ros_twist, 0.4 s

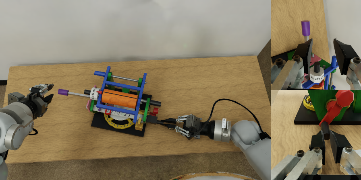R 419 -81 244, 26 93 -26, 96 -27 2, 14. L 498 299 425, 68 -18 -72, 69 -18 70, 36. Camera 129 45 1214, 41 -3 -91, -6 -100 0

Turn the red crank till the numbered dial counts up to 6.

right_twist: {linear: {x: -0.004, y: -0.001, z: 0.001}, angular: {x: 0.00, y: 0.00, z: -0.01}}
right_gripper: {position: 0.000}
left_twist: {linear: {x: 0.000, y: 0.000, z: 0.000}, angular: {x: 0.00, y: 0.00, z: 0.00}}
left_gripper: {position: 0.036}
